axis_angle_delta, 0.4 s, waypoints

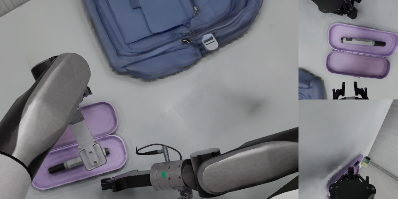R 319 53 37, 49 67 -57, 4 63 78, 0. L 509 3 77, 20 -5 -98, 21 98 -1, 28. Camera 184 38 980, 23 -18 -96, -62 -79 0

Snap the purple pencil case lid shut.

right position: 0.7 -0.3 -1.5; rotation: -0.74 -0.54 0.39 0.5
left position: 1.1 -1.6 -4.2; rotation: 0.03 -0.14 -0.99 10.3; gripper: 2.9
